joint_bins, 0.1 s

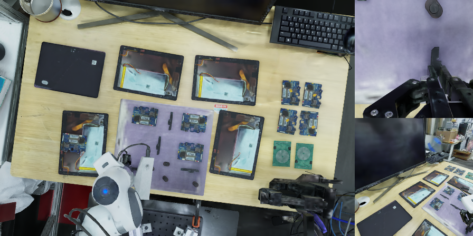R joints 9 5 17 -165 -1 169 -64, 302 150 25, -3 -1 -100, -100 -1 3, 12. Camera 522 1 1103, -1 0 -100, 13 -99 0

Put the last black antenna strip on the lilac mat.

129 128 128 129 127 127 130 83
